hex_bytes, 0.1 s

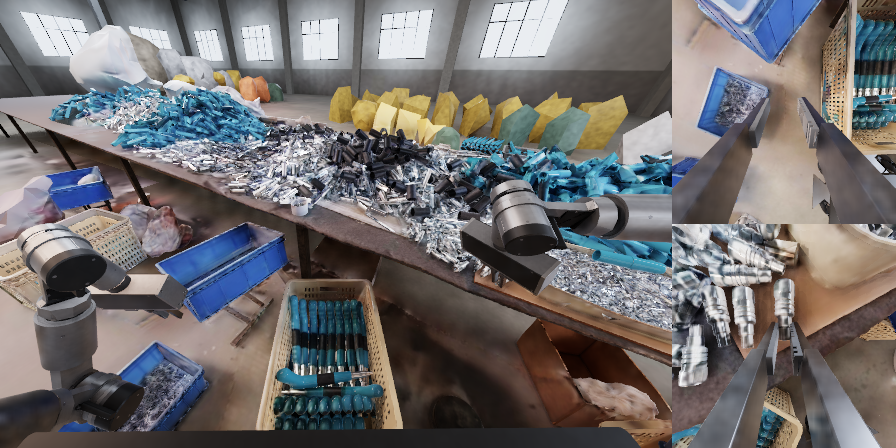R 398 419 377, 44 87 24, 49 -1 -87, 11. L -398 495 334, 0 96 28, 100 0 0, 28. Base. Camera 441, 0 56 83, 100 -1 0

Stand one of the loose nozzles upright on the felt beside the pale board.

8417F9791800800800FFF800800800800800800B32800800800
